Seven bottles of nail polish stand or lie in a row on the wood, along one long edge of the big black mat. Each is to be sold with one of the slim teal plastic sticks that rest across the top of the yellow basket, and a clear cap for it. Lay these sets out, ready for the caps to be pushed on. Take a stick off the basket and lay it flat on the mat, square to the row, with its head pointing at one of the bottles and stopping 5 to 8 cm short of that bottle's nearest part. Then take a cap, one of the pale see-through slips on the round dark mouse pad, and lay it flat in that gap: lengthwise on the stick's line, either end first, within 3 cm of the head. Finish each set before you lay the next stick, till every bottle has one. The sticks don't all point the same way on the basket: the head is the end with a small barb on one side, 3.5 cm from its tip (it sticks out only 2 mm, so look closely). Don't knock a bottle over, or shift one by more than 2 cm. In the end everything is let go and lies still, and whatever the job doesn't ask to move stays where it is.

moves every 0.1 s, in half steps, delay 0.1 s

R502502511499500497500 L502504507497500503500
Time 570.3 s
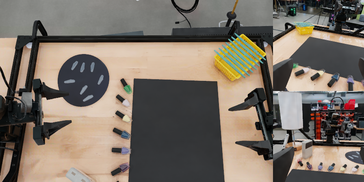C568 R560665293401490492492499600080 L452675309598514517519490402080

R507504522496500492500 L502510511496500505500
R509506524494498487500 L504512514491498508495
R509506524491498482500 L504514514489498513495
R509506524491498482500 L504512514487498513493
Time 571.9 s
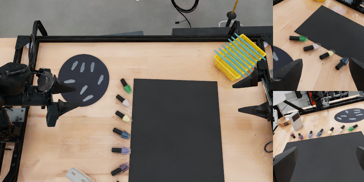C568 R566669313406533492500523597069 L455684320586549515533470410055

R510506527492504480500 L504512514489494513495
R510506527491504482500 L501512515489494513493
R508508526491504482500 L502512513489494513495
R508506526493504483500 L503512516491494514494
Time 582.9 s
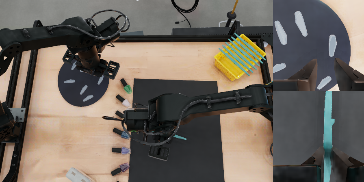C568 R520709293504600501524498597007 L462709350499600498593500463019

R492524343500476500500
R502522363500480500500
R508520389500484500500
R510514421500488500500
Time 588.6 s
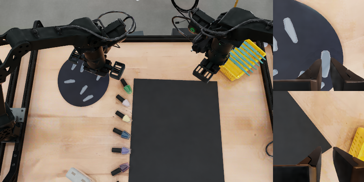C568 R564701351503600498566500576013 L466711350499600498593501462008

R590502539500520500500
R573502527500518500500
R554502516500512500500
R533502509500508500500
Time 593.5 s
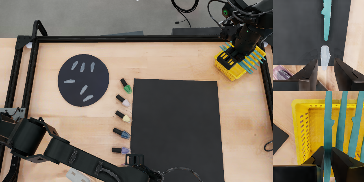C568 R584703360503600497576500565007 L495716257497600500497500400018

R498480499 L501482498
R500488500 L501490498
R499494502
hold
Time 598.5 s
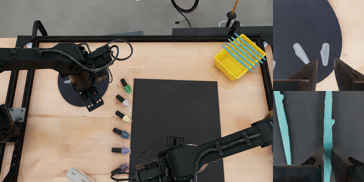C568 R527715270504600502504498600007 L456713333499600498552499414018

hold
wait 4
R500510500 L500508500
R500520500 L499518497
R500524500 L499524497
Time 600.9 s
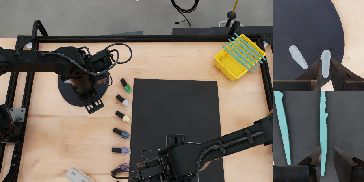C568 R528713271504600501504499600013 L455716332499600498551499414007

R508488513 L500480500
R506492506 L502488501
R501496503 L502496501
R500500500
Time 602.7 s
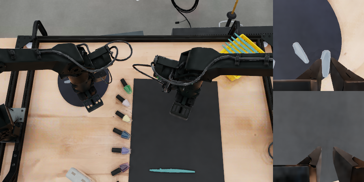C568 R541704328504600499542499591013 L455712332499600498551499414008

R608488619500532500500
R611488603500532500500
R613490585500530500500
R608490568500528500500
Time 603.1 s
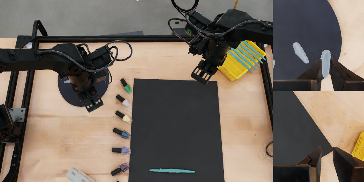C568 R562702351503600498561500579013 L455712332499600498551499414008

R600492553500526500500
R588494538500522500500
R573496527500516500500
R553498518500512500500
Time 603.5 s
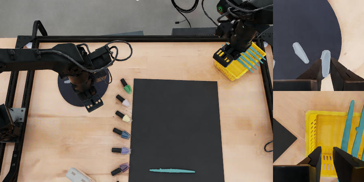C568 R581700361502600497574501567013 L455712332499600498551499414008

R533498509500508500500
R512498502
hold
hold
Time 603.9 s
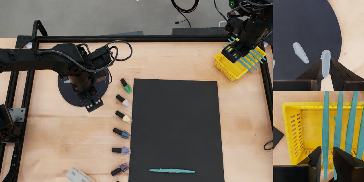C568 R587700363502600497577501564013 L455712332499600498551499414008

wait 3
L507498498500502500500
L527494490500508500500
L554492478500514500500
L580488464500518500500
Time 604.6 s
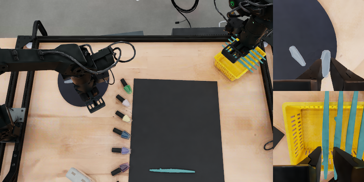C568 R587700363502600497577501564013 L459712331499600498548499412008

L596488446499522502500
L609490427500528500500
L614494406500530500500
L611498385500532500500
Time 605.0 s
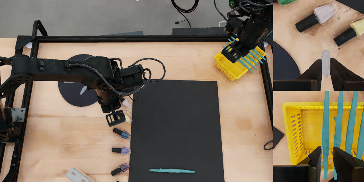C568 R587700363502600497577501564013 L479710319498600499532499405008

L597502370500532500500
L582506363500530500500
L566508362500528500500
L548512371500526500500
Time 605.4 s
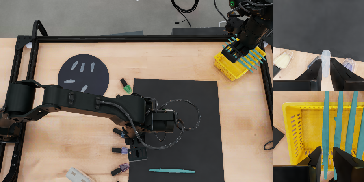C568 R587700363502600497577501564013 L497712293498600499511500401008

L532512388500522500500
L519512413500516500500
L509506448500508500500
L503502480
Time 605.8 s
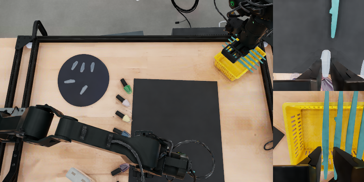C568 R587700363502600497577501564013 L502714272497600500497500400008

hold
hold
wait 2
R500510500 L500512500
R501520498 L499522497
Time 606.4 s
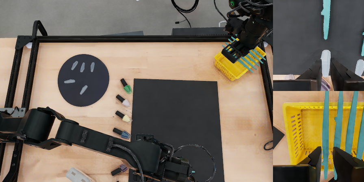C568 R587700363502600497577501564013 L503715271497600500497500400008

R501526496 L499524497
R501524498500498500500 L500520500
R501522498 L499514502
R501520498 L500510500
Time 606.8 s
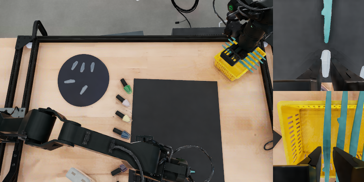C568 R587704362502600497577501564013 L502719271497600500497500400008

R500516500 L500506500500500500511
R500512500 L501502498500500500512
R500506500500500500494 L500490500500500500509
R501504498500500500494 L500476500
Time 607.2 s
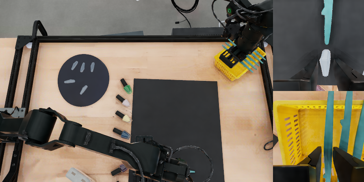C568 R587707362502600497577501564011 L502720271497600500497500400017

L500472500
L500474500
L500482500
R502490501 L499484502
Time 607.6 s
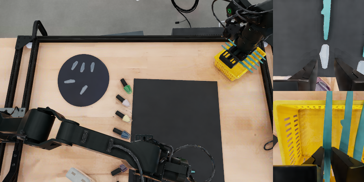C568 R587707362502600497576501564007 L502715271497600500497500400018

R500480500498500499506 L498484506
R500474500 L494482511
R501474498 L492482516
R502474501500484500500 L489482520
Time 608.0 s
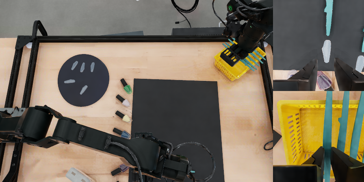C568 R587704362502600496576501564007 L502712272497600500497500400018

R499474502502466501500 L489484521
R500478500500458500500 L490486518
R500482500500458500500 L493488515
R500490500500434500500 L497494508
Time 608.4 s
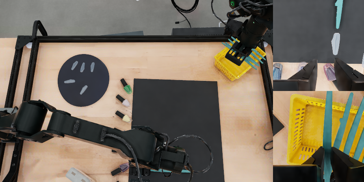C568 R587699363502600497561501579007 L500709276497600500497500400018

R500496500500410500500 L499498502
R500498500500398500500
R500498500500400500500
R500498500502400501500
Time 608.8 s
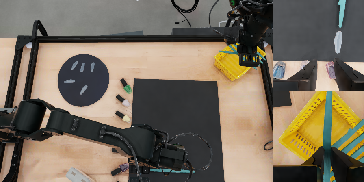C568 R587698363502600497505503600007 L500708277497600500497500400018

R500500500502400501500
R500500500500414500500
R500500500500432500500
R500500500500464500500
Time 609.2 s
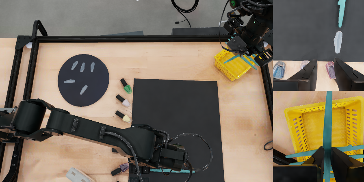C568 R587698363502600498444503583007 L500708277497600500497500400018

R501502498498488499500
hold
hold
hold
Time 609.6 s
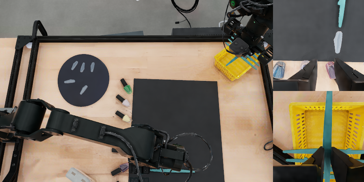C568 R587698363503600497436504577007 L500708277497600500497500400018

hold
L499500508500496500500
L502500539500484500500
L502500577500468500500
L497502615500452500500
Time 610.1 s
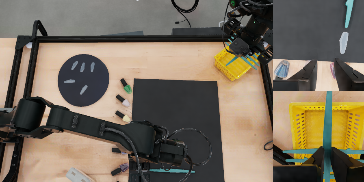C568 R587698363502600497436504577007 L500708282497600499504500400018

L486506641500440500500
L472506664500430500500
L454506672500424500500
L434506676500418500500
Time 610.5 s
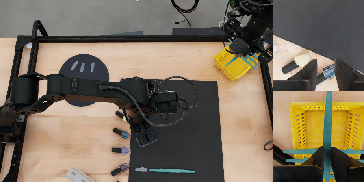C568 R587698363502600497436504577007 L496709311497600498545500411018

L417508670500416500500
L402510657500416500500
L396510640500420500500
L393508618500426500500
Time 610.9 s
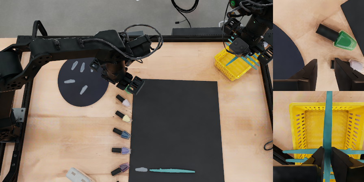C568 R587698363502600497436504577007 L479711344498600498587500451018

L398508594502434501500
L410508571502444501500
L431506548500458500500
L459502526500476500500
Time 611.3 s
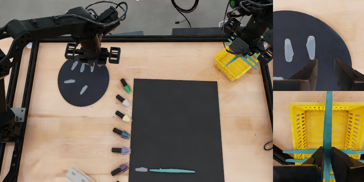C568 R587698363502600497436504577007 L460712361499600498600501492018

L484500509500492500500
L496500501
hold
hold
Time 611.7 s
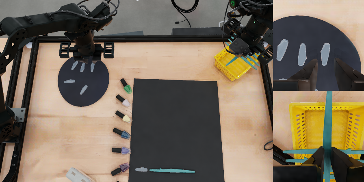C568 R586698363502600497436504576007 L457712364499600498600501499018

hold
R494500500500496500500
R479502495502484501500
R453504488502464501500
R430508476500446500500
R412512466500432500500
R398514451500420500500
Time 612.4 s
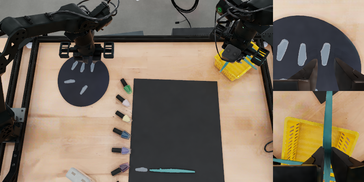C568 R576699359503600498417504556007 L457712364499600498600501499018

R387518434500410500500
R381520415500402500500
R383522397500396500500
R388522382502394501500
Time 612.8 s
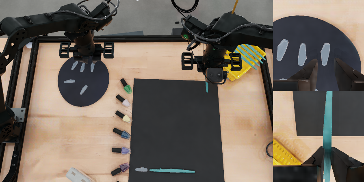C568 R554703344504600498400504495007 L457712364499600498600501499018

R399524369500392500500
R413526359500394500500
R427526353499398502500
R444526354499406502500
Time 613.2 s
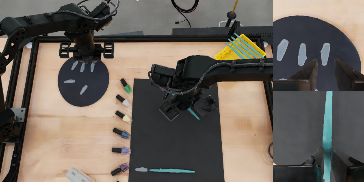C568 R535709318504600500430503428007 L457712364499600498600501499018

R460524362500414500500
R476522378500426500500
R486516398500440500500
R492512425500454500500
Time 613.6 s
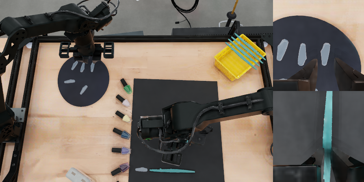C568 R528714291504600501480501402007 L457712364499600498600501499018

R496508454500472500500
R498502482500490500500
R499500496
hold
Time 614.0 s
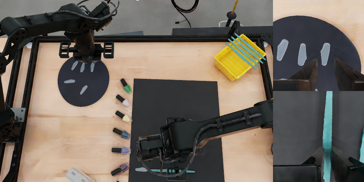C568 R528715283504600501497501400007 L457712364499600498600501499018

hold
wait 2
R500510500 L500510500500504500500
R500522500 L501518498500510500500
R500526500 L501526496500514500500
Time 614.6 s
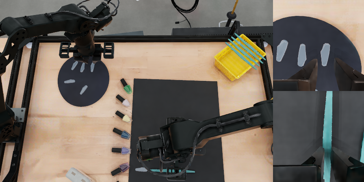C568 R528716284504600501496501400007 L457713364499600498600501497018

R500520500 L499526497500514500500
R500514500 L501522498500510500500
R500510500 L501520498
R498506499500500500514 L501514498
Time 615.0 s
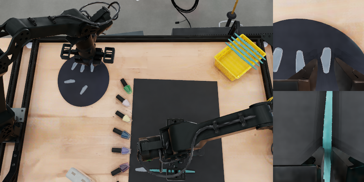C568 R528720284504600501496501400007 L457718363499600498599501489018

R498502499499500502507 L498512499
R500490500 L500506500500500500488
R501480498 L498504499500500500487
R500474500 L501502498500500500493
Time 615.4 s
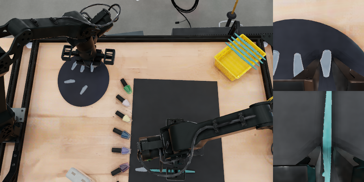C568 R527719284503600501496501400014 L457720363499600498599501489011

R501474498
R500482500
R501484503500516500500 L500490500
R504486506500532500500 L500480500
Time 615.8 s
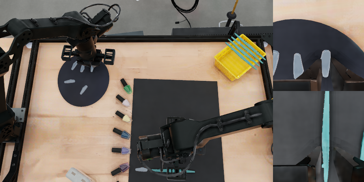C568 R528715284503600501495501400014 L457719363499600498599500489008

R507482511500542500500 L502474501
R510482514500542500500 L502472501
R513482517500544500500 L502472501
R513484517500542500500 L500472500
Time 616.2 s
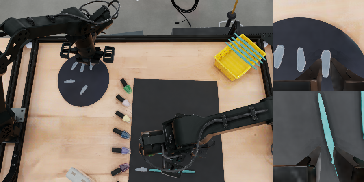C568 R529712286503600501468502405014 L457715363499600498599501489008

R511486517500542500500 L499478502
R510488514500542500500 L502482501
R506494508500568500500 L502490501
R503498503500594500500 L500496500
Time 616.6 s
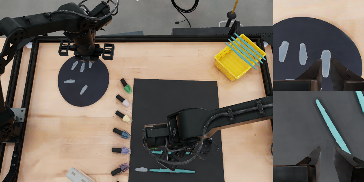C568 R531709289503600501440502420014 L457711363499600498599501489008

R500500500500608500500
R498498499500606500500
R498498499500588500500
R500500500500572500500
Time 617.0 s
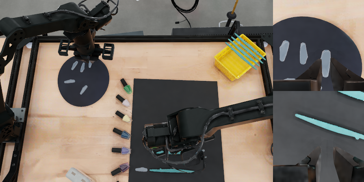C568 R531709289503600501402503479014 L457711363499600498599501489008

R500500500500538500500
R500500500500514500500
hold
hold
